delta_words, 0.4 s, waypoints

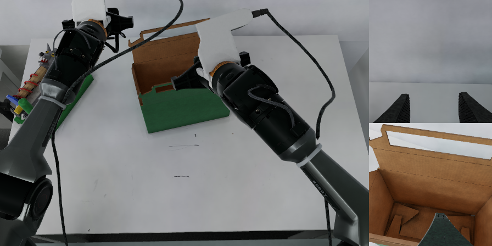R 21 538 377, -30 64 71, 92 0 39, 0. L -191 579 534, -5 57 82, 100 0 6, 40. Camera 850, -1 91 42, 100 1 0

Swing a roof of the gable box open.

R up 15 away 6 tipaway 3 tipleft 1 L left 52 down 23 near 7 tipnear 6 ccw 14 tipright 3 open 1
